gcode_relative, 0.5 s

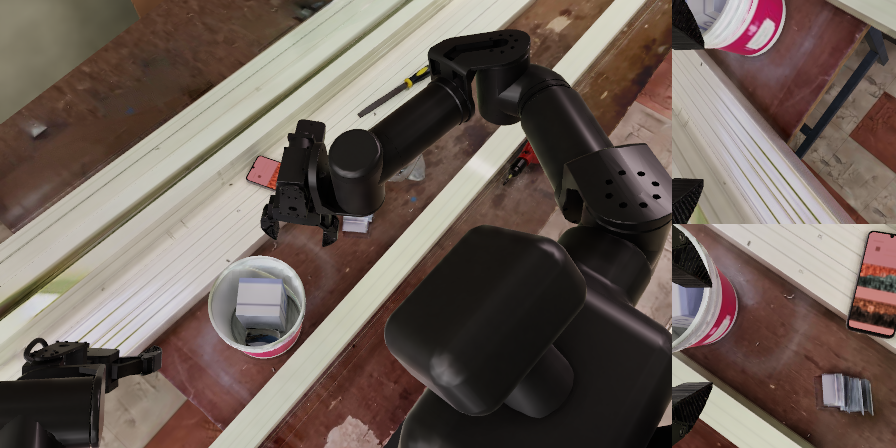R 404 -104 215, 2 4 -100, -86 -51 -4, 83. L 489 245 231, 25 -34 -91, 79 61 0, 105. Camera 86 177 1140, 28 -33 -90, -77 -64 0

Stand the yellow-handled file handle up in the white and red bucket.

T1 G91 G1 X2.6 Y-11.7 Z1.2 A-0.2 B0.1 C-0.6 S83.8
T2 G91 G1 X0.0 Y0.0 Z0.0 A0.0 B0.0 C0.0 S105.2
